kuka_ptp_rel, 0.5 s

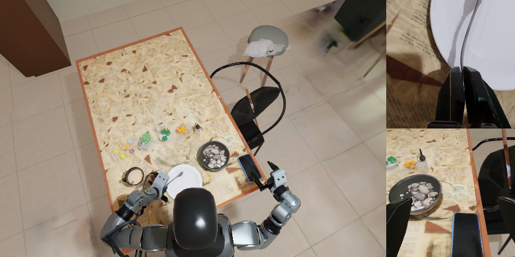R joints -9 -21 -57 -34 5 54 80, 243 -268 199, 86 42 -29, 42 -91 -7, 82. L joints -14 67 -13 -35 -80 62 15, 205 143 43, 36 -35 -87, -55 -83 10, 3. Camera 17 18 1082, 43 -1 -90, -3 -100 0

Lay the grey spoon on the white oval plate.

R: GRIP(81.8)
L: PTP_REL {A1 0.14, A2 -0.27, A3 -0.35, A4 0.20, A5 0.74, A6 -0.45, A7 -0.15}
L: GRIP(0.0)
